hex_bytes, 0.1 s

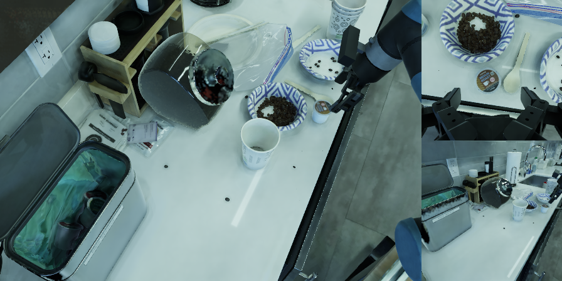R 302 737 578, -29 95 9, 30 0 95, 85. Camera 834, 0 85 52, 100 0 0

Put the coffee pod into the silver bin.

8007FE811800800800002
